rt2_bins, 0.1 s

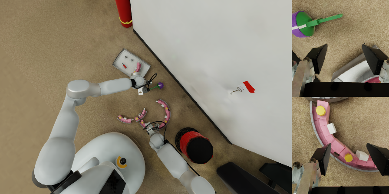R 312 6 87, 6 20 -98, 100 -8 5, 65. L 510 299 79, 24 -7 -97, -80 56 -23, 65. Camera 382 164 1267, 4 5 -100, 76 -65 0

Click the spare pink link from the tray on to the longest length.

0 123 129 128 127 129 138 83 129 133 129 133 125 118 82
